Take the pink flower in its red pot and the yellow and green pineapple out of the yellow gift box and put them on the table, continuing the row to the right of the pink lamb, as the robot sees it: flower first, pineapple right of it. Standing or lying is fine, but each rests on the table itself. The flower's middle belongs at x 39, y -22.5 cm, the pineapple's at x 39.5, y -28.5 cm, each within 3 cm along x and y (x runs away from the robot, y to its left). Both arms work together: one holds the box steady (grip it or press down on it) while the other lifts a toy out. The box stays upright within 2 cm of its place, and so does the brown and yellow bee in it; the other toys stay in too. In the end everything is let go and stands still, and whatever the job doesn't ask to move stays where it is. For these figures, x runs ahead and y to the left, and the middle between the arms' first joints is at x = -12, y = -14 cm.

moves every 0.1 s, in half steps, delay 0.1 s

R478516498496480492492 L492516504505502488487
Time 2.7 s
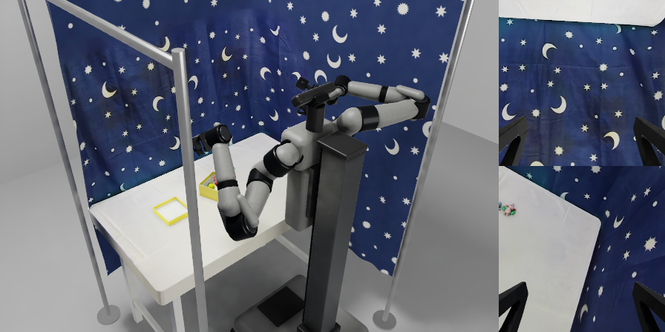C534 R554718682451561562549460578089e646682610 L454716599448561560426503432089e491731504

R459530497493462481492 L484532507511502475487
R439546496491448474487 L475546511515502463479
R425558493490438468492 L470546511519502459487e497538513
R412572487491432464488 L470556514520502457481e496546517
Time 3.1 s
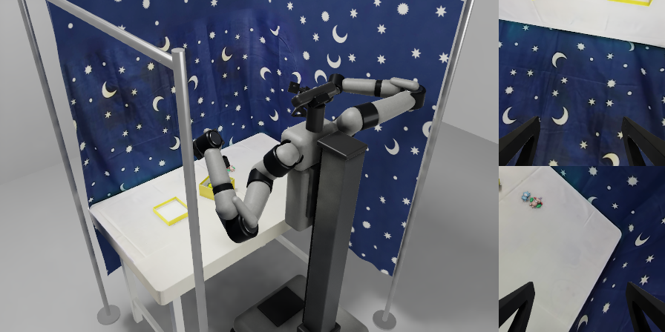C534 R543723680444570544519459589075e641675618 L451725602462566565427522435065e491733505

R402578483494428461492 L472554518523504460488
R389582477495428459488 L482562521524506455480
R380582478496430461492 L481570523524504452488
R373590472498436459488 L490572528523502457481
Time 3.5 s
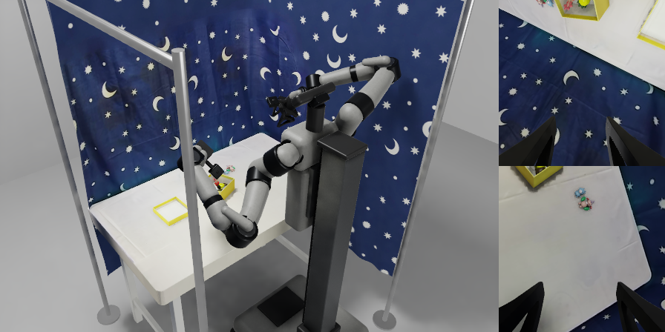C534 R522737677450585514464465586059e619660638 L447739606487564575437553444038e491741507

R369592466499440460492 L494574532522502458488e504546524
R363590461501448464488 L505574535521504463481e506552531
R363590461501456464492 L508570538523504467488
R369586461503466466488 L520568538520504473484
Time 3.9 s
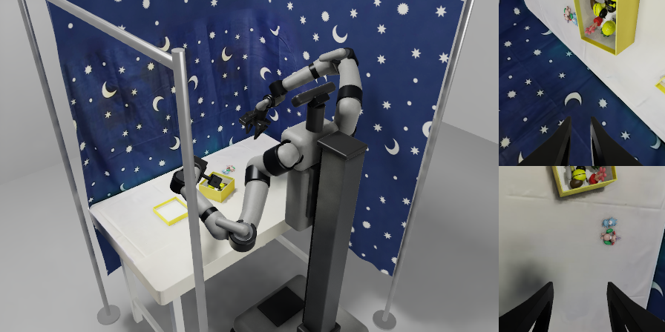C534 R495754671471596498427479565043e584661656 L448756613507554584455577454012e492749511

R371580460504474470493 L525572539517504473492
R383572459503482474492 L529566540515504479500
R390564463504488477500 L529562540513502482500
R409552468504494480500 L533554538512502486500
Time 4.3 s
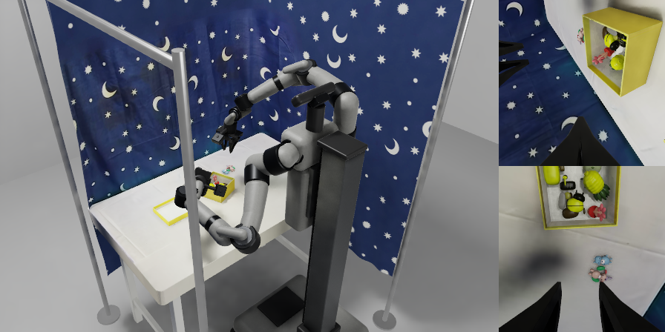C534 R471768664491600498414493551030e552673657 L455772621520543588468588464000e495757516

R422544472504498485500 L531552534512500489500e530542536
R459548481502500491500 L527542530509500492500e531538534
R488554493 L527534527508502494500
R505536507 L514516514
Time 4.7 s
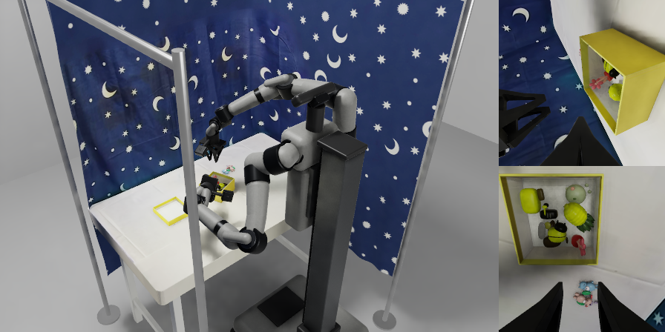C534 R457777658499600499413500548029e536683650 L462782628524536590474592470000e500763522

R506514518 L503504503
R502500517 L497498497
R502498517
R502498517 L497498497
R501498514 L497498497
R501498514 L497500497
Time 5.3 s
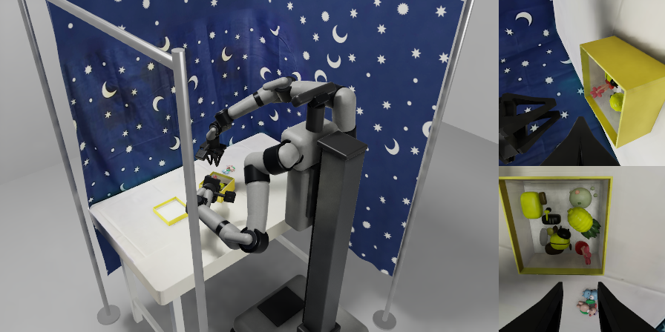C534 R458781658500600498413501549029e535686651 L464784630525535590474592472000e501765524

R502500510
R502502507
R502502504
hold
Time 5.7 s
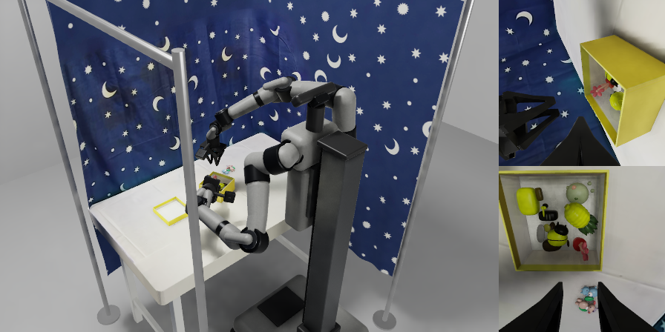C534 R458780659500600499413501549029e535686651 L464784629525534590474592472000e501765524

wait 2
R501520498510496503500 L504522511500500500506
R503542497520492504500 L509546523
R503572487523490501500 L515552528
R497590472520486501500 L509542523
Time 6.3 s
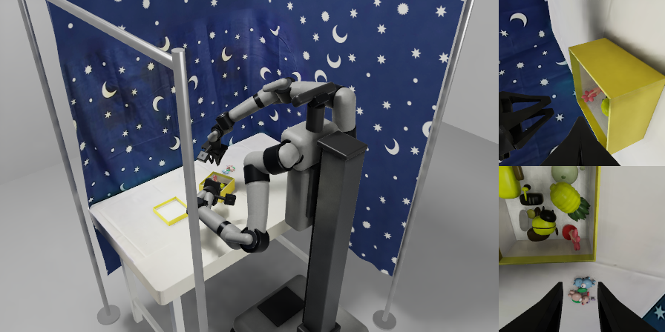C534 R459785663498599511413493548029e534688650 L465790632525535590474592471000e501767526

R495580478509490502500 L501528514
R498560493 L501522508
R496540505 L499516504
R497534497 L499516504
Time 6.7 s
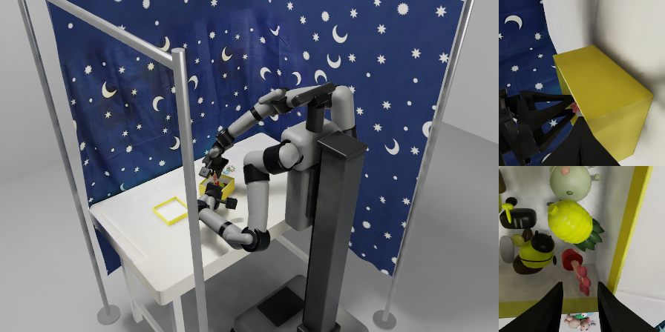C534 R459799662497598517411489544029e531697648 L466795634526534590474593473000e502768529

R496524489498498499495 L500518503
R499514492498498499495 L502522501
R498504493498498499492 L500520500
R499504492497498500492 L498516499494496501500
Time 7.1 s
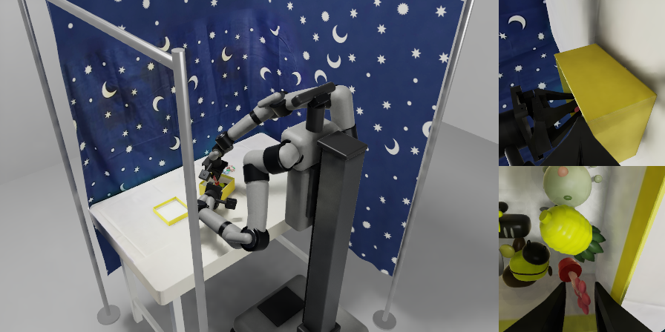C534 R458803662497598518411489544023e530700648 L465795634526532591473593475000e502768529

R498502493497498500492 L498516499494496501500
R499502492497498500493 L498516499494496501500
R501502493498500499494 L500516497494498501500
R499502494498500499495 L500516497494498501500
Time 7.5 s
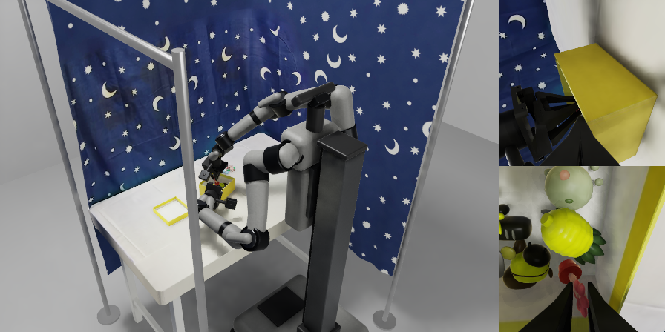C534 R458803662497598517411489544011e530700648 L465795635526532591473593475000e502768530

R498502496500500500495 L500516497494498501500
R500502497500500500495 L498516499
R500502497500500500495 L498516499
L498514499
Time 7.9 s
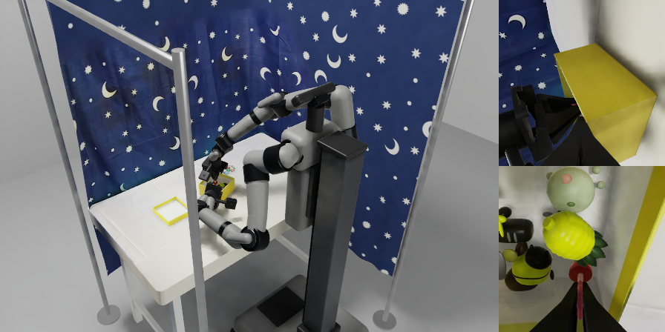C534 R458803661497599517411490544004e530700648 L465795635526532591473593475000e502768530

L498516499
L500516497
R500500500500500500506 L498516499
R500474500 L500514500
R500450500 L498516499
R499420502 L500508500497498500500
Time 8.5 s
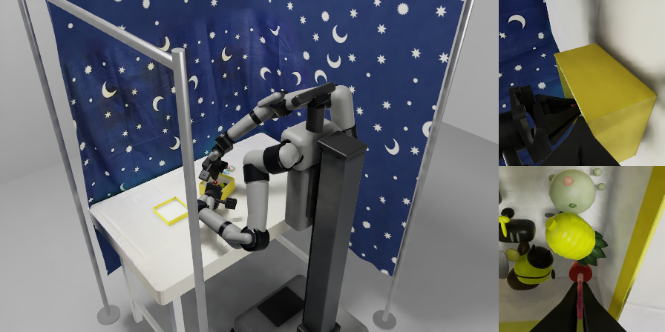C534 R458801661497599517410490543004e530699648 L465795635526532591473593475000e502768530

R501406508 L500502500500500500500
R499420510
R499440510
R505472504
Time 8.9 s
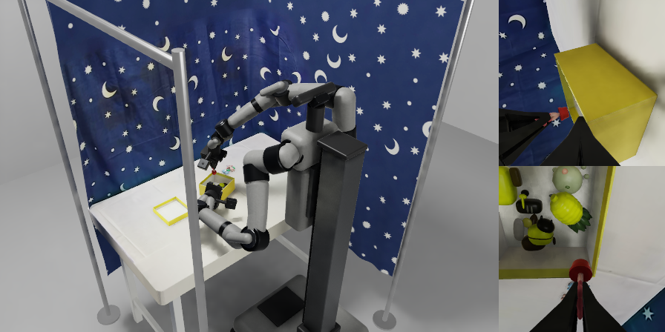C534 R458786661496598518410489542004e532688648 L465795635526532591474593475000e502768530

R503488500
R503494500
R501494498
R503494500
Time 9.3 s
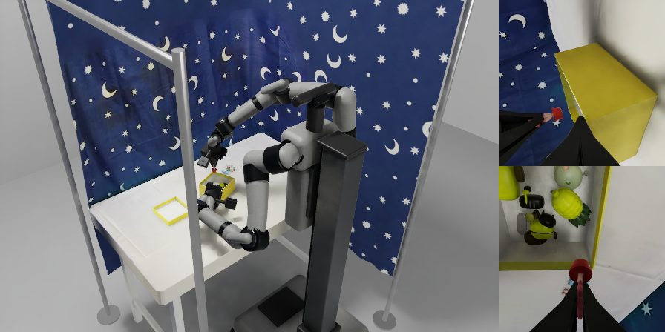C534 R458785661497598518410489543004e533686648 L465795635526532591474593475000e502768530

R502494501
R500496500
hold
hold
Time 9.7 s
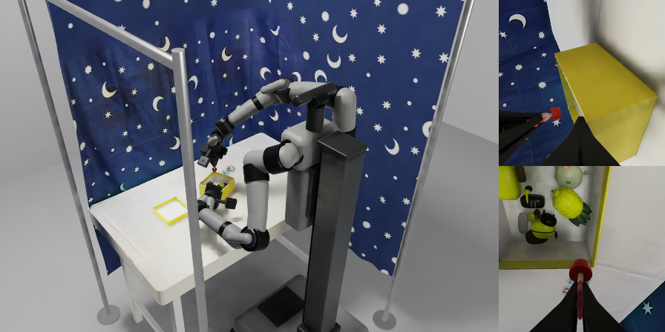C534 R458784661497598517410489543004e534686649 L465795635526532591474593475000e502768530

hold
R516502524
R536504548497500500500
R561506590
R580510619498502499500
R588510628498500499500
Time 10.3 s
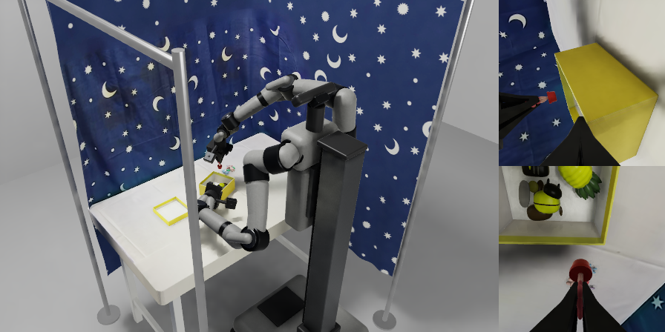C534 R466785671497599514410491544004e539685653 L465795635526532591474593475000e502768530

R588510628498500499500
R572538604
R558564587500500497500
R536584538
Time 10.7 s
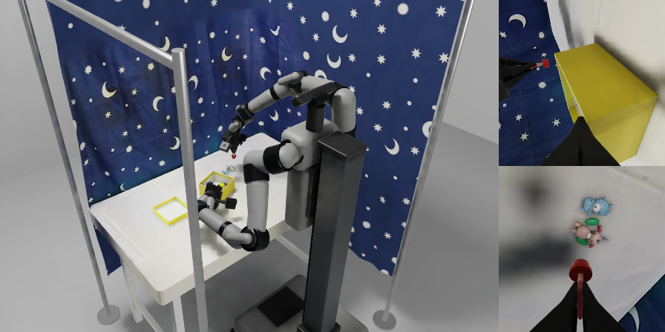C534 R481788694497599514411492544004e549686661 L465795635526532591474593475000e502768530

R515582507
R498560493
R494542492
R497522497
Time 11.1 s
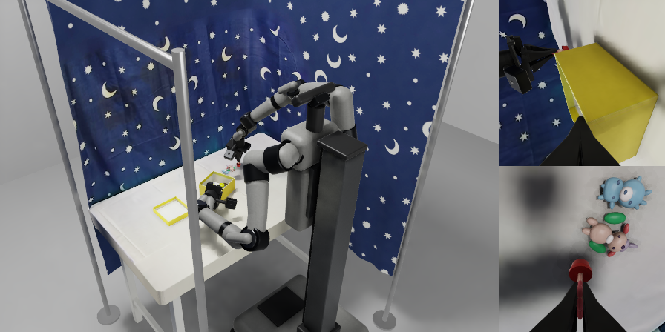C534 R484802697499599512411494545004e548695663 L465795635526532591474593475000e502768530

R497510503
R497504503502498501540
R496500505502498501540
R497500503502498501528
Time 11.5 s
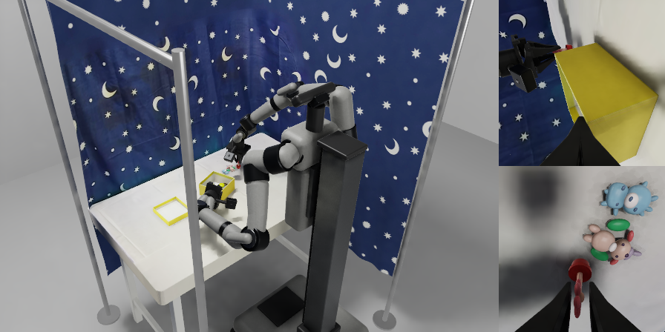C534 R484803697499599512411494545025e547696663 L465795635526532591474593475000e502768530

R497500503502498501508
hold
hold
hold
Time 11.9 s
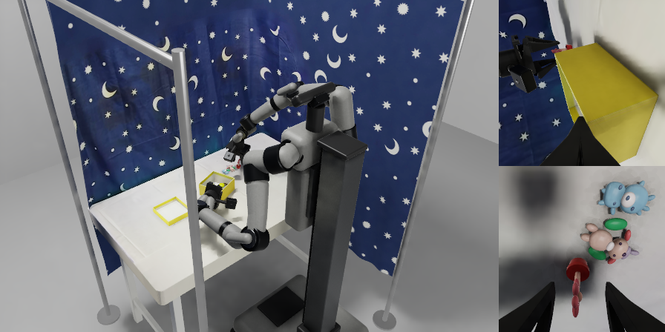C534 R484803697499599512410493544042e548696663 L465795635526532591474593475000e502768530

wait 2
R500474500
R502448501
R495406488
R491382477
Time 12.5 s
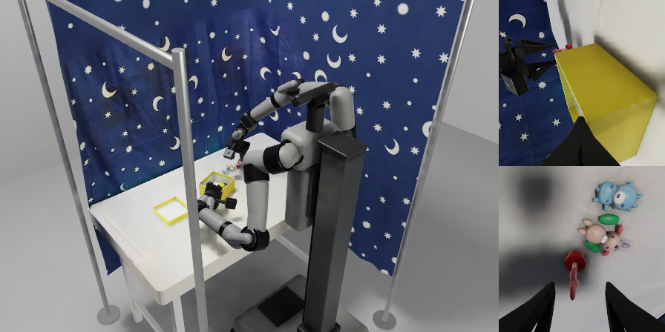C534 R483797697498599512410493543042e549692662 L465795635526532591474593475000e502768530

R468410439494506510500
R452450405487510518500
R444490377482508519500
R440498372483506517500
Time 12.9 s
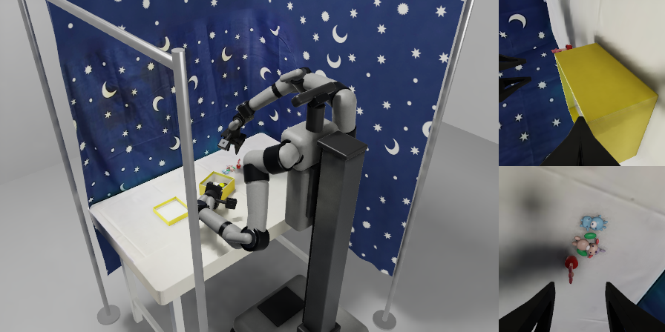C534 R476782684491599508413488547042e551681660 L465795635526532591474593475000e502768530

R438498375486508517500
R440502369484508516500
R447508385486506514500
R456512403487504513500
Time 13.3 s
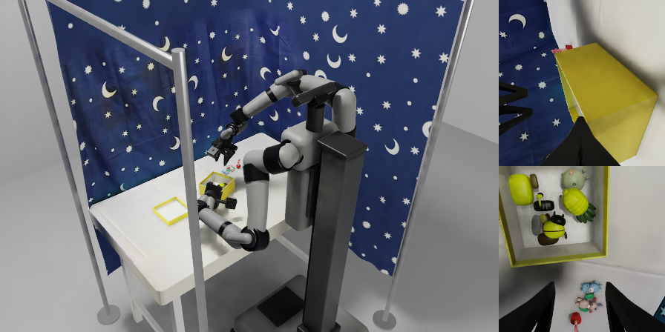C534 R464782660478598500417482553042e546683659 L465795635526532591474593475000e502768530

R475526443492502506500
R486536473
R495524491
R500508503
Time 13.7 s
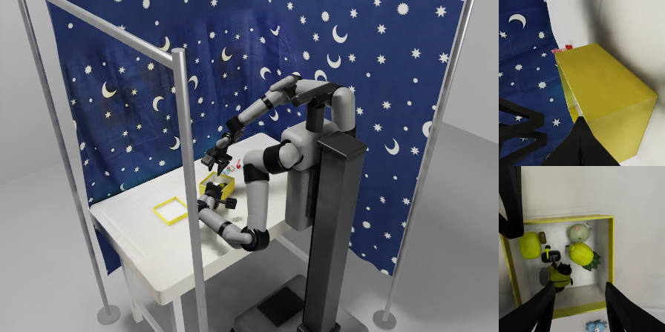C534 R458786649474596495418481554042e542688658 L465795635526532591474593475000e502768530

hold
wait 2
R496520502
R490540502
R486566498
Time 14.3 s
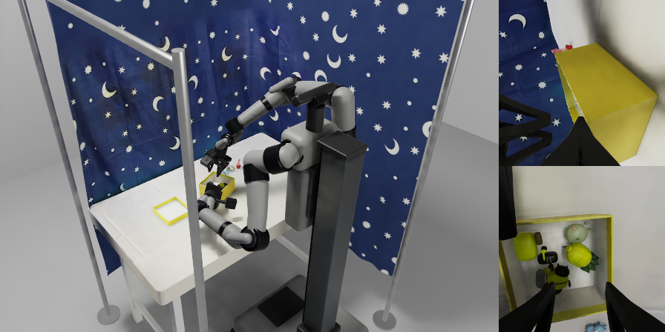C534 R457788651474596496419480555042e541691658 L465795635526532591474593475000e502768530

R483578489498496499500
R484566484
R487552484
R489536488
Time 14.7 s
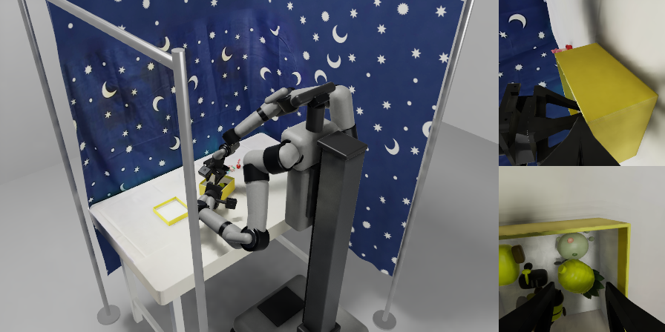C534 R454801651474596496418480554042e537700656 L465795635526532591474593475000e502768530

R494528492
R498518493
R499510494
R498504496498500499460
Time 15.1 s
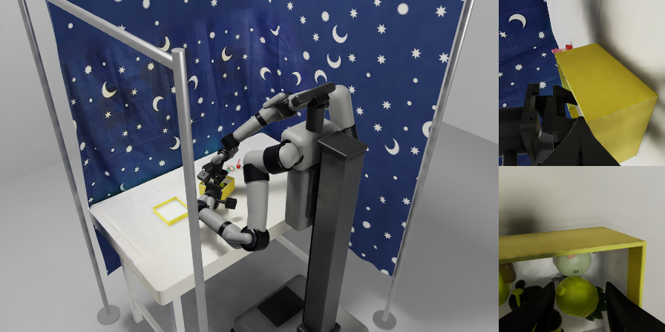C534 R453806650474596496418480554042e535704654 L465795635526532591474593475000e502768530

R498502496498500499460
R500502497498500499469
R500502497498500499469
R500502497498500499469
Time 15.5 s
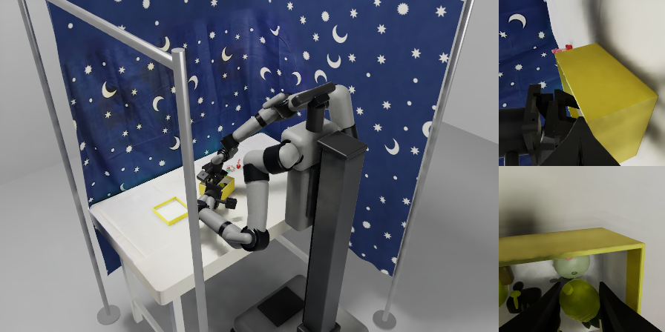C534 R453806650474596496418480554031e535705654 L465795635526532591474593475000e502768530

hold
hold
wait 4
R501476498
R501450498
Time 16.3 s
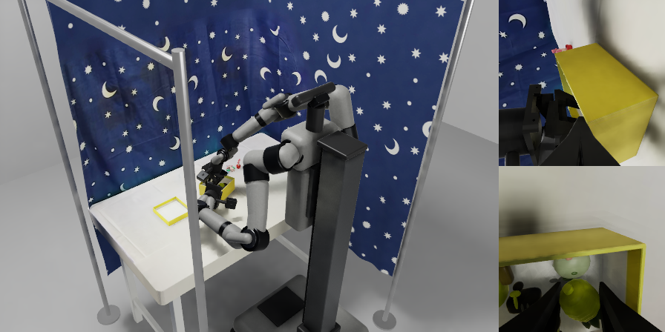C534 R453806650474597495418481554031e535704654 L465795635526532591474593475000e502768530

R500418500
R497402510
R500420513
R500442513
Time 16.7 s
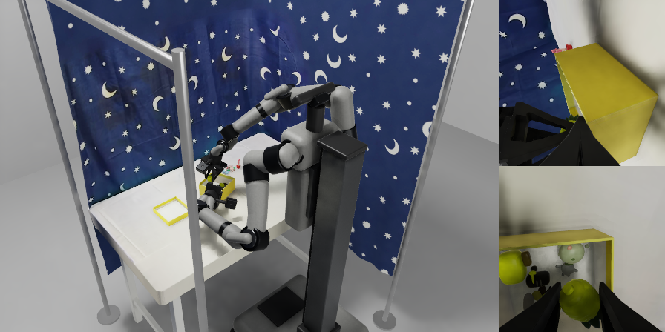C534 R453792649474596494417481553031e537695655 L465795635526532591474593475000e502768530

R502470507
R503488503
R502494501
R502494501
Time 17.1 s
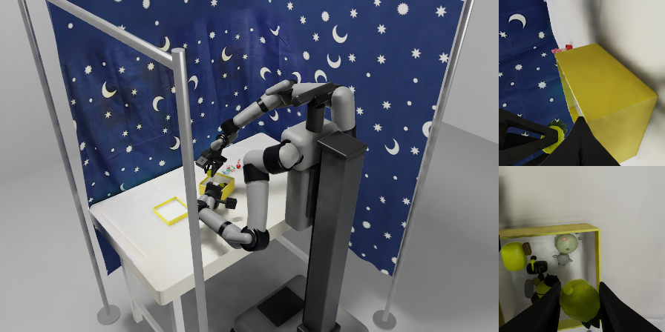C534 R453788649474596495418481553031e538691655 L465795635526532591474593475000e502768530

R502494501
R502494501
R500494503
R500496503
hold
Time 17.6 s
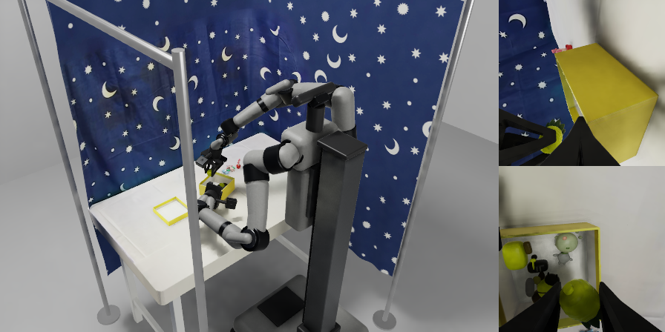C534 R453787650474597495418481554031e538691655 L465795635526532591474593475000e502768530

hold
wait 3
R516500524503500500490
R536500548507500498490
R565500591513500497490
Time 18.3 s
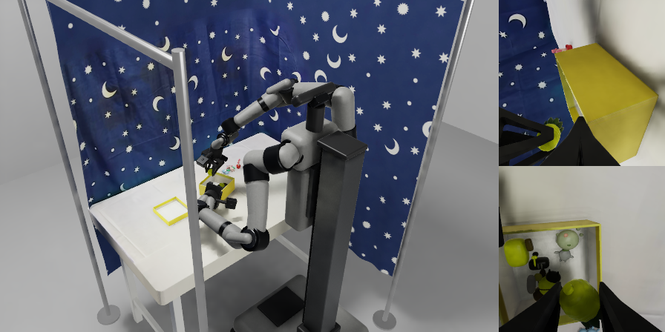C534 R455787651475597496418481554031e540690656 L465795635526532591474593475000e502768530

R581502615515500494490
R588500628517500496490
R586498624517500496490
R588500616515498494490
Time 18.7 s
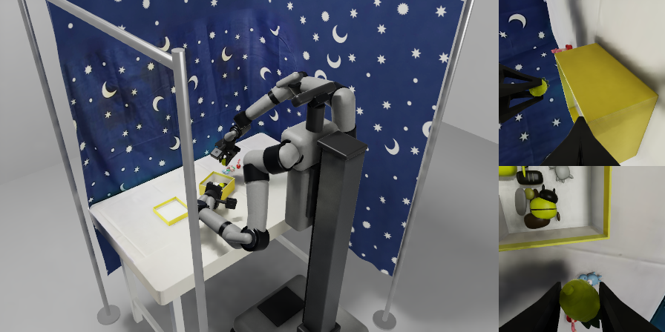C534 R470787673478597505418478552031e550685661 L465795635526532591474593475000e502768530

R587500617515498494490
R589504618516498493490
R590508620516498493490
R568548593512500495490 L498480499
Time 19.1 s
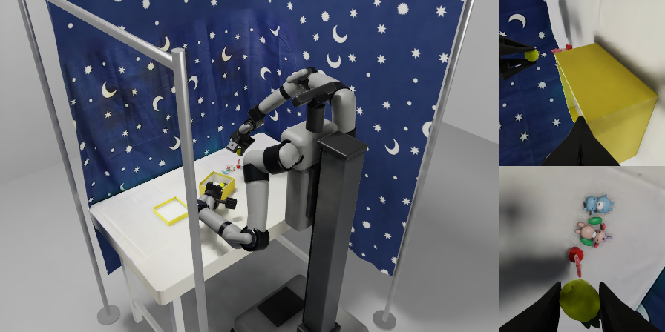C534 R486788695481597515416476548031e558683665 L465795635526532591474593475000e502768529

R545588561508502496490 L500460497e508502499
R521606512 L494432479502500501519e507496485
R507596485497494497490 L493408465507502501519
R495560488 L495412462510504501527
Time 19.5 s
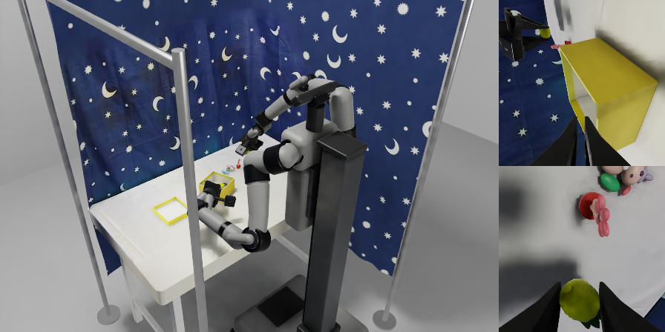C534 R495802706484597520416476549031e559691667 L463789631524535591475592471012e503768528

R497536503 L499432460506504499516
R497520503 L503448471506504499515
R496510502 L505456481504506501508
R494504498499498502517 L509466495506506499505
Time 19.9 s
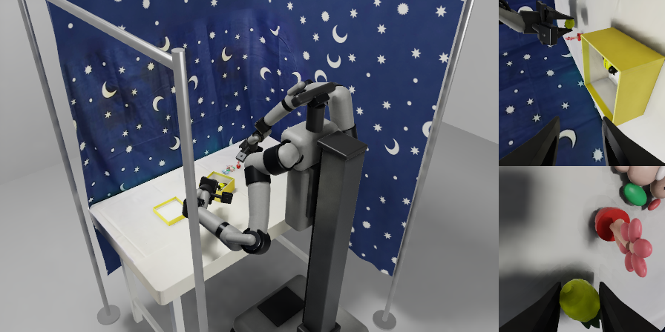C534 R495808706484597520416476548031e558697668 L461780624523534591475593471037e502764522

R494498501500498503517 L509472502507504501500
R496498502502498501516 L510476506507504501500
L510476506507504501500
L509476505507504501500
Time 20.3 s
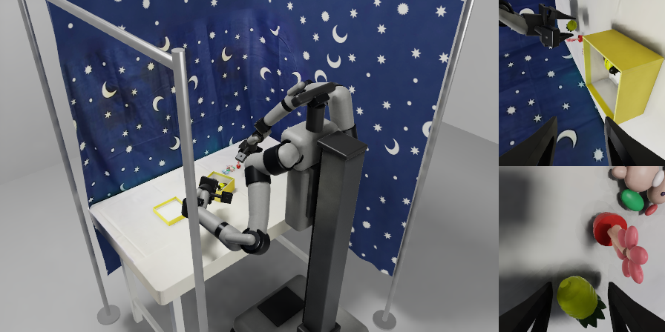C534 R495808705483597519416476548047e557697668 L461779623524535591475592471039e502764521

L508478506507504501500
L505482504
L503486503
L502492501
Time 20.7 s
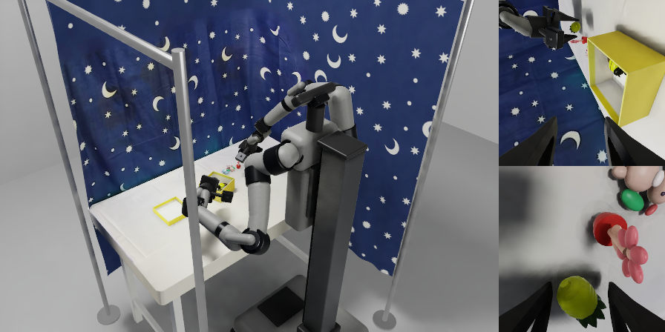C534 R495808705483597520416476548047e557697668 L462778623525533591474593473039e502764521

L500496500
hold
hold
R504480495
R506460492
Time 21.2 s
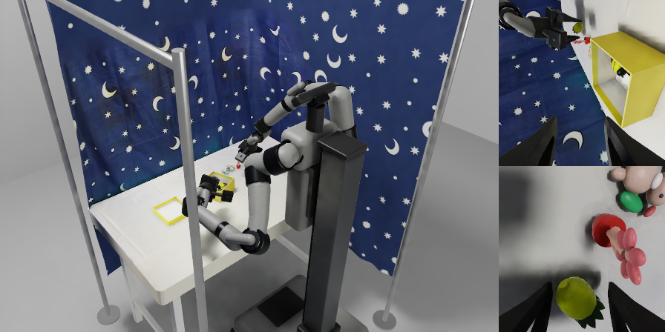C534 R494808705483597520415475547047e558696667 L462777623525533591474593474039e502764521

R509428492
R514410499
R516404503
R514406502
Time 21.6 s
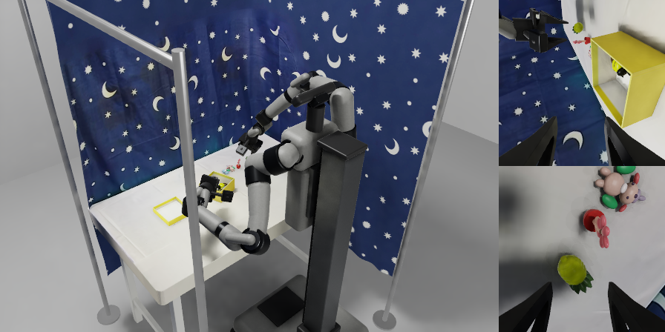C534 R495794703482596519415474546047e561686666 L462777623526533591474593474039e502764521

R513430500
R511450499
R511480499
R509496495
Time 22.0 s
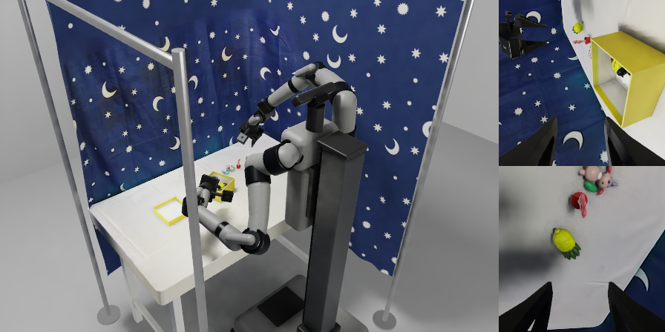C534 R495781704481596521415474546047e565676664 L462777623526533591474593474039e502764521

R509504495
R508504494
R509504495
R508504496
R507504498
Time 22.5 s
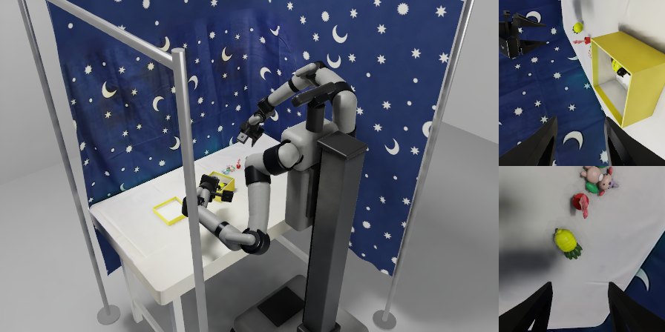C534 R496781703482596520415474546047e566676664 L462777623525533591474593474039e502764521

R504502498
hold
hold
hold
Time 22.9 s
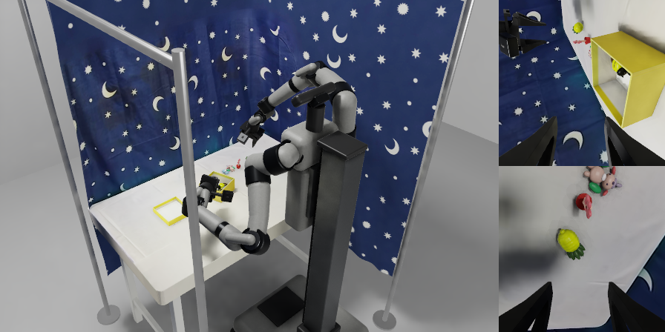C534 R496781703482596520415475547047e566676664 L462777623525533591474593474039e502764521

hold
hold
hold
hold
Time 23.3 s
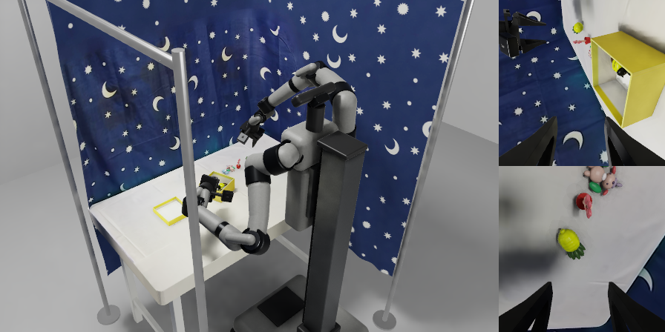C534 R496781703483596520415475547047e566676664 L462777623525533591474593474039e502764521

hold
hold
hold
hold
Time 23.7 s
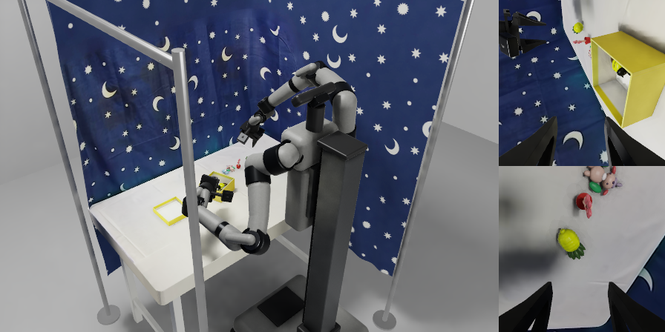C534 R496781703483596520415475547047e566676664 L462777623525533591474593474039e502764521

hold
hold
hold
hold
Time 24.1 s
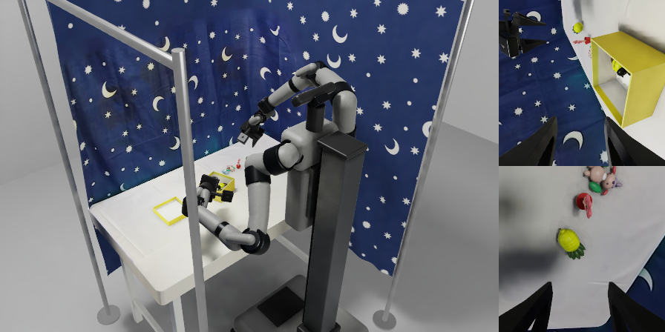C534 R496781703483596520415475547047e566676664 L462777623525533591474593474039e502764521

done
